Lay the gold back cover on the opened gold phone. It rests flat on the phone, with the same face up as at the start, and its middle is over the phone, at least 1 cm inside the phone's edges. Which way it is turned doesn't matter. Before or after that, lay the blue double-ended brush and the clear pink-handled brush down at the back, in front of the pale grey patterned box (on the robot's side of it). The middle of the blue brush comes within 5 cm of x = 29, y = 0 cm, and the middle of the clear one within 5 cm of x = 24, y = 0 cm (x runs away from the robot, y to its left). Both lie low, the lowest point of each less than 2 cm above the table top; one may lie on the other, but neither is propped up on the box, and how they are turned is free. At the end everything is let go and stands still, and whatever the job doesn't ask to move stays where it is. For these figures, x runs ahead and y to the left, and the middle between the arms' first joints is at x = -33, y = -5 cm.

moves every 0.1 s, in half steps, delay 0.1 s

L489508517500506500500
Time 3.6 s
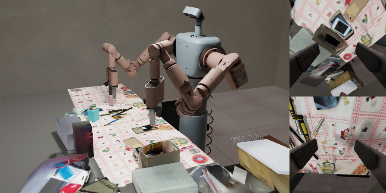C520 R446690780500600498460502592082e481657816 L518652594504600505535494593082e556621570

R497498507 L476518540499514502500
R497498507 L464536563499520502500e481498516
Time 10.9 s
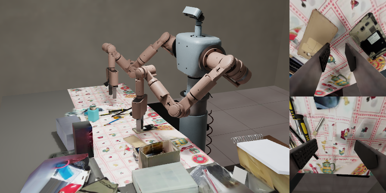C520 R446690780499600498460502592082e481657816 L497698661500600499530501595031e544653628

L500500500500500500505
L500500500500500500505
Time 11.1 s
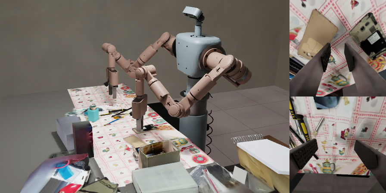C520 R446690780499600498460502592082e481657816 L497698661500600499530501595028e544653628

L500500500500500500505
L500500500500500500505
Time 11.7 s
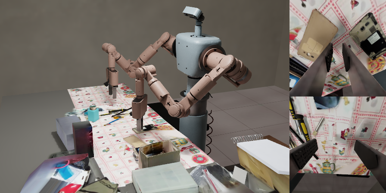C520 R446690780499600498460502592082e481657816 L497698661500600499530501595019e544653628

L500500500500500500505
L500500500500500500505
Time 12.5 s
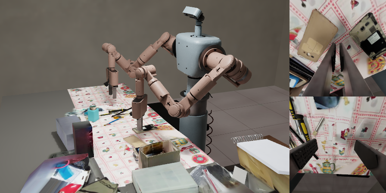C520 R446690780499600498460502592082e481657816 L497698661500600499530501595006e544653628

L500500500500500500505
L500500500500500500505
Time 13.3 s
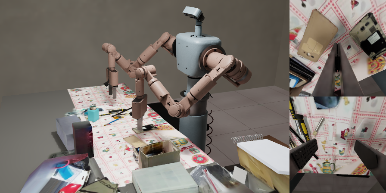C520 R446690780499600498460502592082e481657816 L497697659500600499541501591032e544652625

L482488440500554500540
L479488426500564500540e487454408
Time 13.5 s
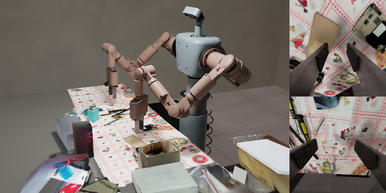C520 R446690780499600498460502592082e481657816 L495696653500600500562500579067e543649617

L480504435500554500525e496462419
L484520445498544499507
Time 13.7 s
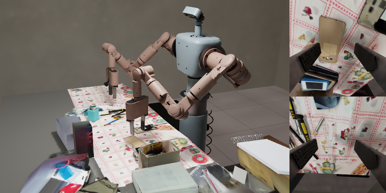C520 R446690780499600498460502592082e481657816 L493696647500600500573500568081e543647611

L493528472498524499500
L499528491
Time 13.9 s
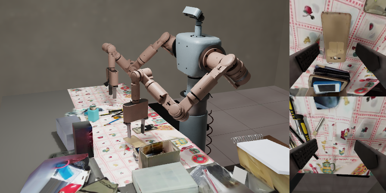C520 R446690780499600498460502592082e481657816 L492699644500600499580500560082e543646608

L501524498
L502520501
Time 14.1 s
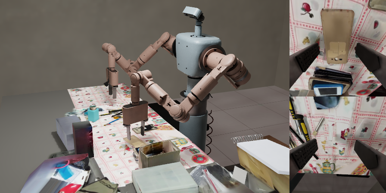C520 R446690780499600498460502592082e481657816 L492702644500600499580500560082e544647607

L500510500
Le504508508
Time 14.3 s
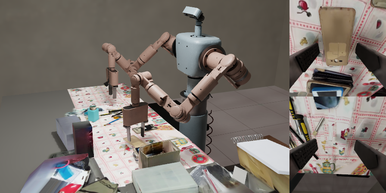C520 R446690780499600498460502592082e481657816 L492703644500600499580500560082e544647607

Le504508508
hold
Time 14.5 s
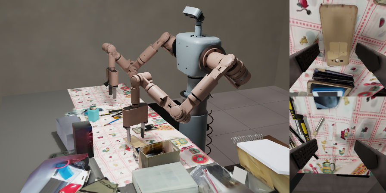C520 R446690780499600498460502592082e481657816 L492703643501600499580500560082e544648608

hold
hold
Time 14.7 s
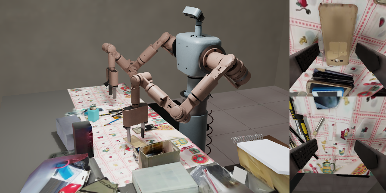C520 R446690780499600498460502592082e481657816 L492703643501600499580500560082e545648608

hold
L499508502
L498514506500502500500
L500512506
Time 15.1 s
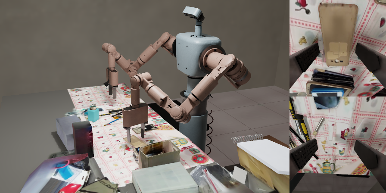C520 R446690780499600498460502592082e481657816 L492704644501600499580500560082e545648608

L499514502
L500516500
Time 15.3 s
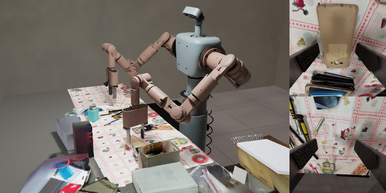C520 R446690780499600498460502592082e481657816 L492706644500600499581500559082e545649609

L500516500
L500516500
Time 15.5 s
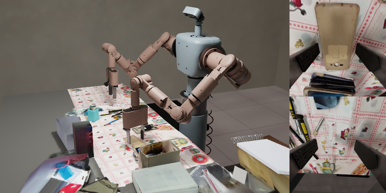C520 R446690780499600498460502592082e481657816 L492707645500600499581500559082e546650609

L500512500e507514511
L502508501e506514513
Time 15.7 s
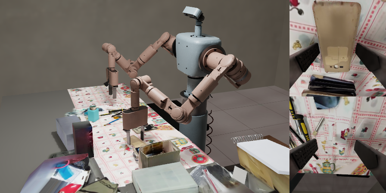C520 R446690780499600498460502592082e481657816 L492709644500600499581501559082e546651609

L501504503503500499485
L500500500500500500485
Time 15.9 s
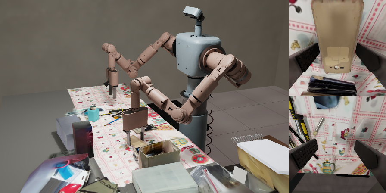C520 R446690780499600498460502592082e481657816 L492709644500600499581500559075e546651610

L500500500500500500493
L500500500500500500493
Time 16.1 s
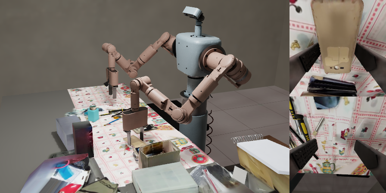C520 R446690780499600498460502592082e481657816 L492709644500600499581500559075e546652610

L500500500500500500493
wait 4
L502484505500498500490
L503468510500494500490
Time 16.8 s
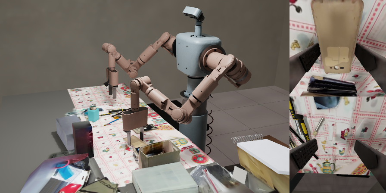C520 R446690780499600498460502592082e481657816 L492708644501600499580500560074e546651610

L509458533500474500504
L513454556500454500500
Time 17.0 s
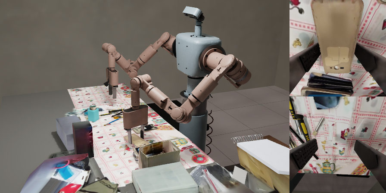C520 R446690780499600498460502592082e481657816 L493704647501600499574500568075e545651614

L519464580502438501490
L525474593502426501490
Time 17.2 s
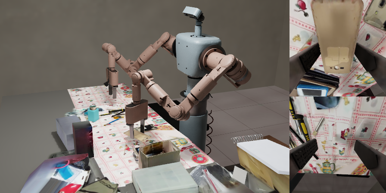C520 R446690780499600498460502592082e481657816 L495700654501600499555500584074e544652621

L528488598500422500504e499508578
L527496600500418500500e502506573
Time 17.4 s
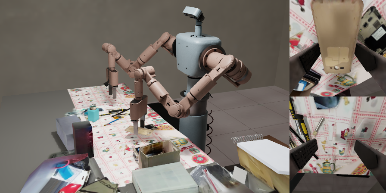C520 R446690780499600498460502592082e481657816 L498698664501600499525501597075e544653630

L526506591500422500490
L525514586502424501490
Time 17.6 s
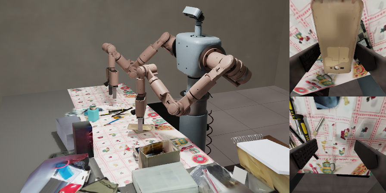C520 R446690780499600498460502592082e481657816 L501699676500600499485501599074e545654638

L522522572502434501504
L516528553500444500500
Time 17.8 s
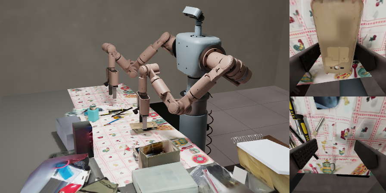C520 R446690780499600498460502592082e481657816 L502701681500600500466500594074e545654640

L510528531498464499500
L506526519500484500500
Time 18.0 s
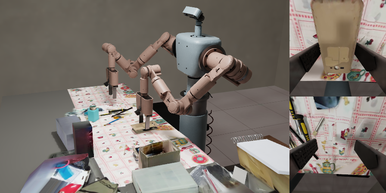C520 R446690780499600498460502592082e481657816 L503704685500600499452501588074e545654641

L503520510500492500500
L502514505
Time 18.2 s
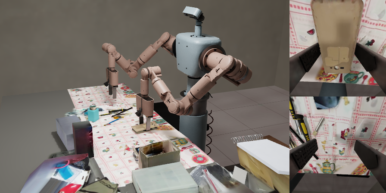C520 R446690780499600498460502592082e481657816 L504706687501600499449501586074e545655641

L502508501
hold
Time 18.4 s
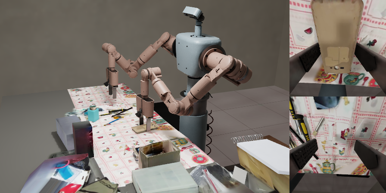C520 R446690780499600498460502592082e481657816 L504707687501600499449501586074e546655641

hold
hold
